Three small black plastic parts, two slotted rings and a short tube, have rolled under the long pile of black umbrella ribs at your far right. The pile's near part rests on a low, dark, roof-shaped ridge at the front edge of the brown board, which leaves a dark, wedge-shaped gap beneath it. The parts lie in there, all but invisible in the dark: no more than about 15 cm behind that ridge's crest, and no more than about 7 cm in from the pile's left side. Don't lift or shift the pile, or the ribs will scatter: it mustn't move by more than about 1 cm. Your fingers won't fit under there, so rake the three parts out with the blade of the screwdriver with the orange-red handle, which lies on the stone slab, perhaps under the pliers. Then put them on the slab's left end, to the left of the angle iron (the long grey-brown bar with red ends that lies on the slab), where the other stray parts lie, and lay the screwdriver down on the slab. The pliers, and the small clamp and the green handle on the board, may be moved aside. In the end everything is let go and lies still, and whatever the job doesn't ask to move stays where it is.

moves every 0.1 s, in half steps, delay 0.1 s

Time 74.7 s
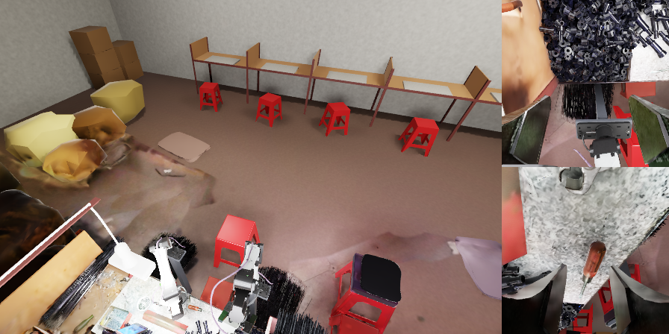C542 R415865358498600507508493599047 L491801320483586453408503539087

R507508517509502501500
R501504514507502502500
R497500510505504502500
R495498509
R497498508
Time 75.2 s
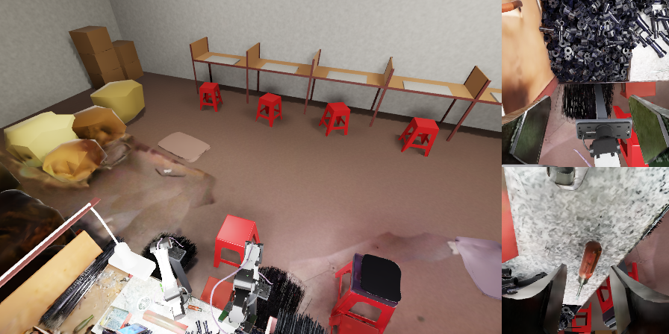C542 R416866360499600510507490599047 L491801320483586453408503539087

R497498503
R498498501
R498498501
hold
hold
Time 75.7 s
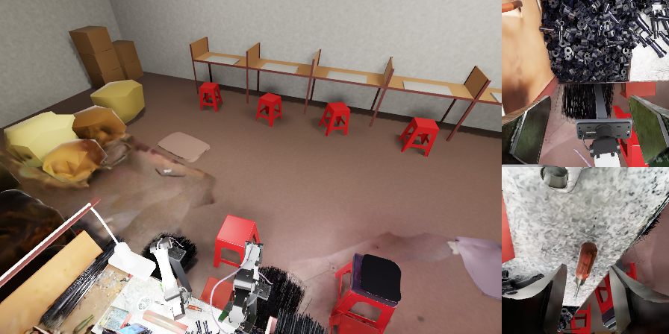C542 R416866360498599511508489599047 L491801320483586453408503539087

R504510499500500500500
R508518499
R513524499
R514524499
R514524497
R512524493
R510528492
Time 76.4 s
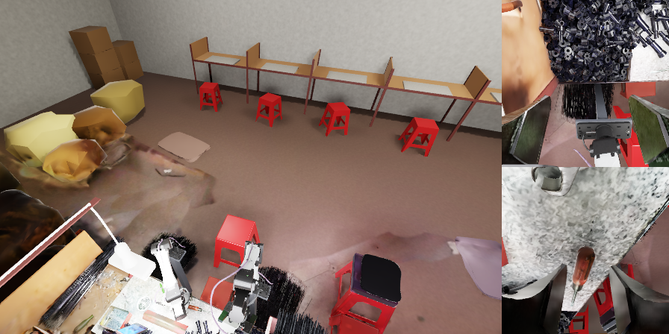C542 R416868361497599513507487599047 L491801320483586453408503539087

R509532494
R507530497
R507524497
R509518494
R507516497
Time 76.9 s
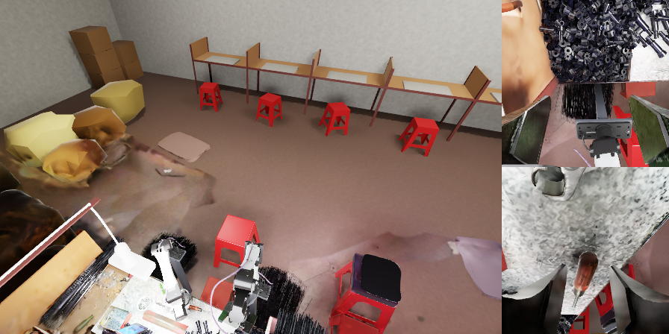C542 R417870361498599512507488599047 L491801320483586453408503539087

R507516497
R506514498
R506508498
R504504499
hold
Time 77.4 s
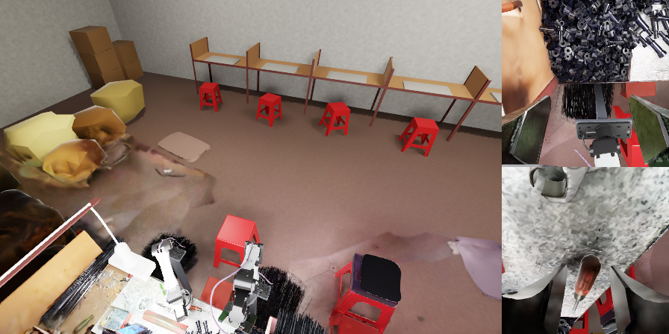C542 R418872360498599511506489599047 L491801320483586453408503539087

hold
hold
hold
R499500503500502500460
R498500501500502500460
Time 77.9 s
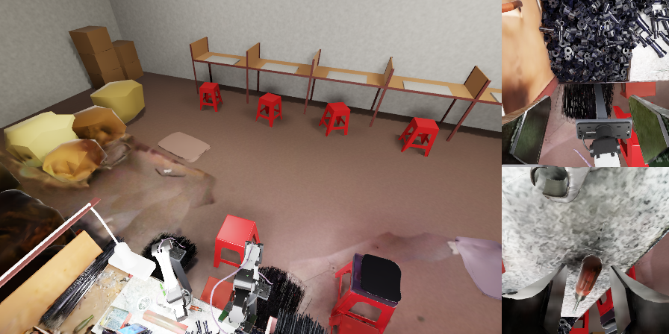C542 R418873360498599511506489599030 L491801320483586453408503539087

R500498500500502500470
R499496498500500500480
R499496498500500500480
R499496498500500500480
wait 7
R494472500496492501490
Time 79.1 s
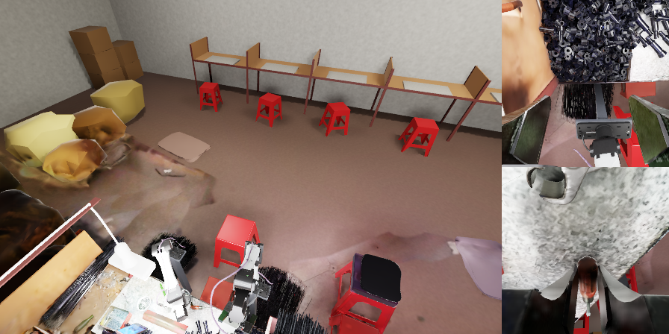C542 R418873360499599511506489599020 L491801320483586453408503539087

R487448505493486503490
R469430510489472504490
R454414514484460504490
R433416520482448503490
R411436526484440504490
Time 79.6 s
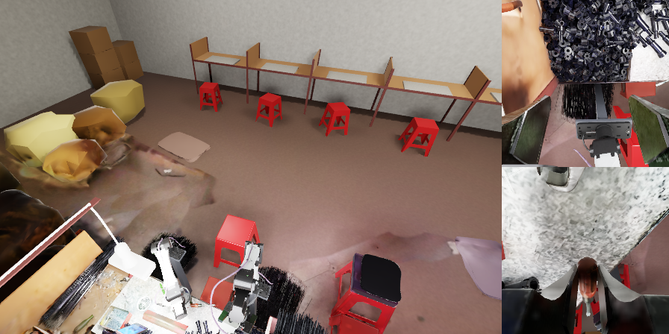C542 R416864361499600507497493600020 L491801320483586453408503539087

R393466533490436508490
R393484533491432510490
R398488531490430508490
R404482525485428506490
R405478516483426505490
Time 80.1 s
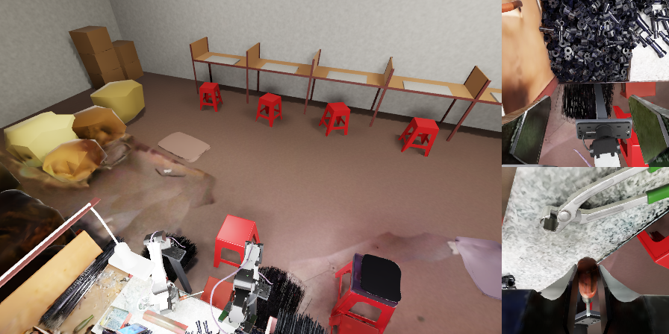C542 R397862369496600508468491594020 L491801320483586453408503539087

R404480514483426505490
R404484514483426507490
R403486516483426507490
R401486517483426507490
R401486517481426507490
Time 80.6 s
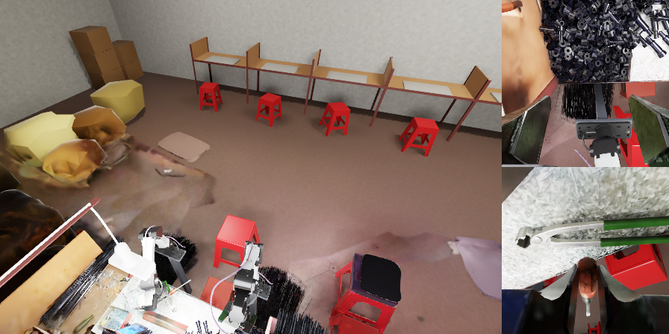C542 R380860375496600503439495579020 L491801320483586453408503539087

R400488513481424507490
R402490513484424508490
R400490509483422507490
R402492506483422507490
R402490506485422506490
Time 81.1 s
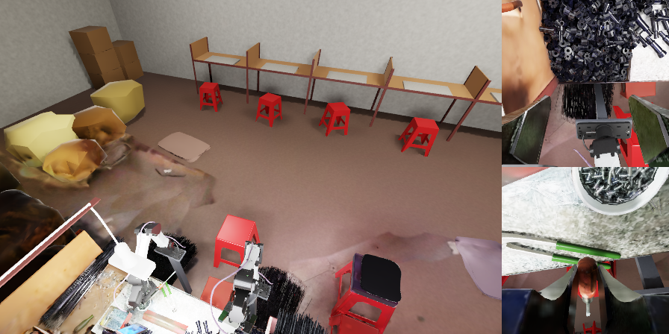C542 R361860379495600498417497555020 L491801320483586453408503539087

R405490503484422504490
R408490502484420504490
R408492500484420502490
R409492497484420502490
R407492493484420502490
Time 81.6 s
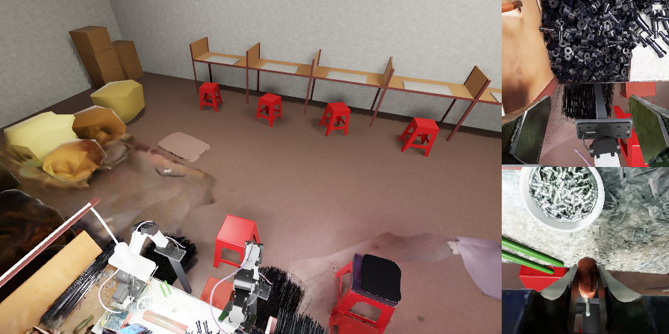C542 R343860382499600495403500523020 L491801320483586453408503539087

R406494485484420502490
R403496478484420504490
R404504473486420503490
R404510475490422502490
R407512472492424501490
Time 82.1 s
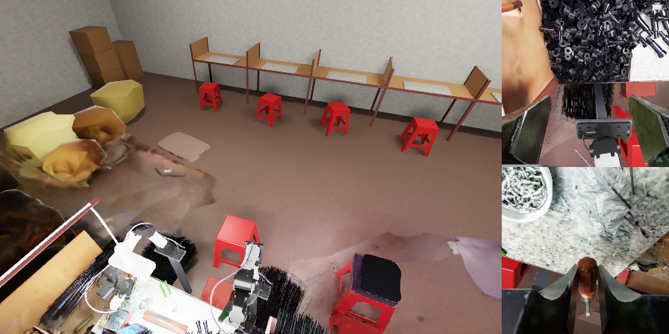C542 R325860381503599490401501488020 L491801320483586453408503539087

R409512469492426501490
R415514469494426502490
R417516470494428500490
R419518469496430500490
R419518469496432500490
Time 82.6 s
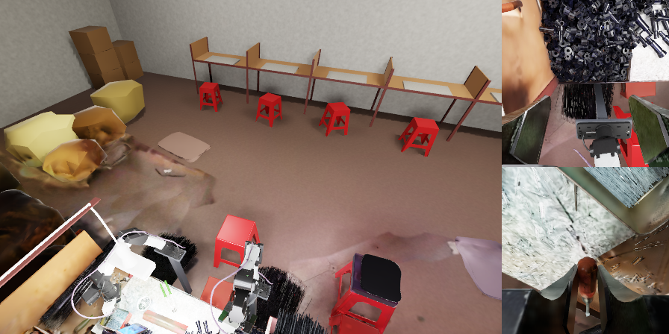C542 R307864374507599489410501456020 L491801320483586453408503539087

R419518469496432500490
R422520470497434499490
R427520473497436499490
R436522478499440498490
R453518488499448498490
